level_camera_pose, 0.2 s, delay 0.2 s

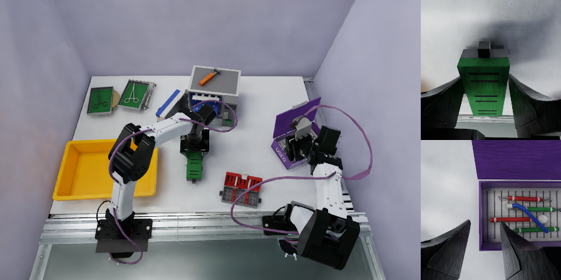R 322 839 449, -31 61 73, 90 -6 43, 42. L -52 921 456, -1 99 15, 100 1 0, 63. Camera 956, 1 87 49, 100 -1 0
R581710362469561573590494543042 L487730364499599515600501500063

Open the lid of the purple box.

R580714361471562573589491544050 L488732366499598518600500501022
